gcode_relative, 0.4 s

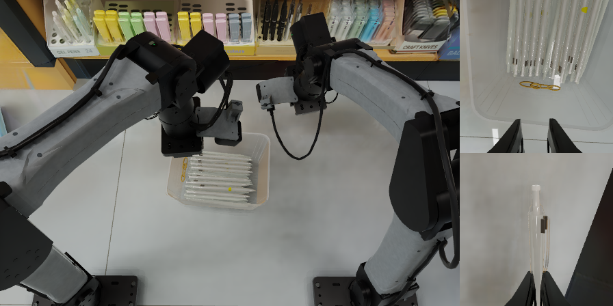R 418 -158 84, 33 5 -94, 92 21 34, 7. L 261 72 162, 3 -3 -100, -100 -7 -3, 20. Camera -1 -3 727, 40 0 -92, 0 -100 1

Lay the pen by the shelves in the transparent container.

T1 G91 G1 X-67.8 Y72.8 Z20.0 A-1.5 B12.5 C-7.3 S0.0
T2 G91 G1 X-1.1 Y109.4 Z12.5 A-8.5 B-1.2 C20.5 S82.0
